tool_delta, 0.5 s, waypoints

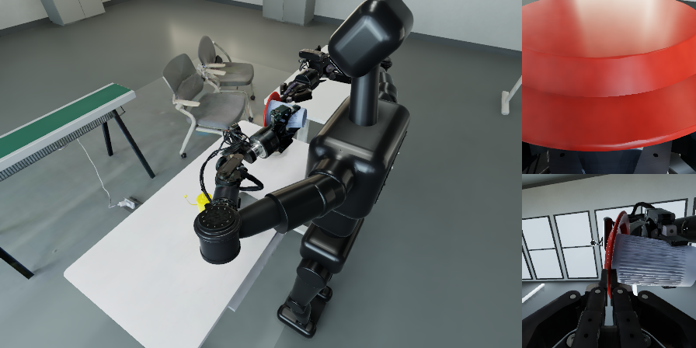R 70 473 800, -64 12 -76, 75 -10 -65, 6. L 109 467 705, 70 -15 70, -14 -99 -6, 65. Camera 1010, 0 71 71, 100 0 0

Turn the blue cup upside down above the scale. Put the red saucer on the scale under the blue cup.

R545501518496523560494 L508487479470503441459
